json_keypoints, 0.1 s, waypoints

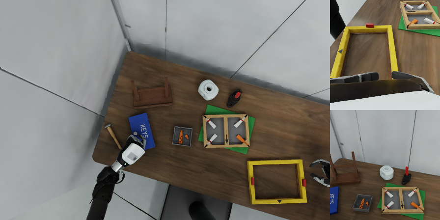R 378 -302 111, -18 73 -66, 97 24 1, 23, tips -54 130 169, -51 173 166, -38 120 98, -57 127 97, -78 130 93. L 311 499 53, 54 20 -82, 55 -81 17, 26, tips 61 128 171, 57 176 164, 42 123 105, 60 125 99, 80 126 100. Camera 303 350 1218, 14 4 -99, 27 -96 0
{"right": {"points": [399.8, -389.3, 189.7, 357.4, -306.8, 110.6, 399.3, -296.3, 110.9], "thumb": [-54.2, 130.4, 169.5], "index": [-50.5, 172.6, 166.3], "middle": [-38.5, 120.1, 98.3], "ring": [-56.6, 127.2, 96.9], "little": [-78.3, 130.2, 93.5]}, "left": {"points": [245.4, 474.9, 150.8, 323.4, 480.1, 56.8, 297.8, 517.6, 49.0], "thumb": [61.1, 128.5, 171.1], "index": [57.1, 175.7, 163.7], "middle": [42.3, 122.6, 105.4], "ring": [60.5, 124.8, 99.1], "little": [80.0, 126.3, 100.1]}}

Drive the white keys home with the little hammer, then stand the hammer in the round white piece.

{"right": {"points": [399.6, -389.0, 188.8, 354.9, -307.0, 109.9, 401.2, -295.3, 110.2], "thumb": [-53.9, 131.9, 169.1], "index": [-50.3, 171.3, 166.0]}, "left": {"points": [240.2, 487.8, 174.2, 321.4, 491.4, 82.1, 292.9, 534.6, 73.6], "thumb": [61.1, 128.8, 171.0], "index": [57.0, 175.4, 163.7], "middle": [42.3, 122.6, 105.3]}}
